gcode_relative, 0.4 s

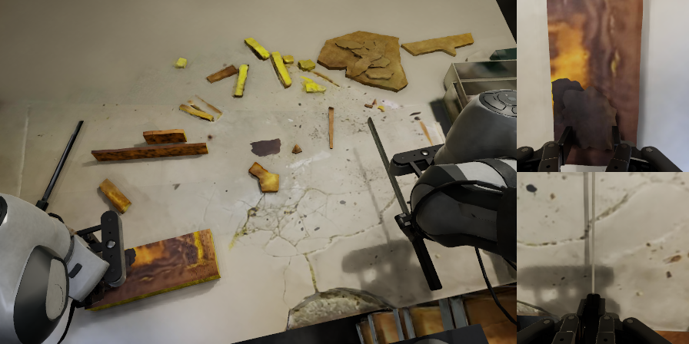R 265 -332 97, -20 0 -98, 4 -100 0, 17. L 312 310 68, -2 1 -100, -100 -6 2, 47. Camera 147 21 772, 43 -8 -90, -19 -98 0

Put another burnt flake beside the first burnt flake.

T1 G91 G1 X0.0 Y0.0 Z0.0 A0.0 B0.0 C0.0 S0.4
T2 G91 G1 X69.4 Y-75.0 Z7.0 A0.3 B0.0 C-0.6 S36.2
